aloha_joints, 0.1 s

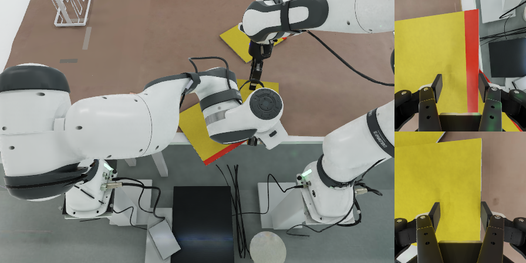R joints 18 -10 13 -143 18 119 -59, 284 -156 75, -35 7 -93, 93 -12 -36, 55. L joints 16 -30 -102 -126 -14 140 23, 112 -145 75, 31 -7 -95, -94 14 -32, 55. Camera -319 8 926, 43 3 -90, 3 -100 -2
[0.280, -0.516, -1.786, -2.206, -0.244, 2.449, 0.395, 0.63, 0.318, -0.176, 0.234, -2.494, 0.310, 2.072, -1.028, 0.62]

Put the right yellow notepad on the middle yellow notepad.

[0.214, -0.618, -1.716, -2.223, -0.233, 2.373, 0.210, 0.62, 0.378, -0.088, 0.300, -2.404, 0.287, 2.006, -1.047, 0.63]
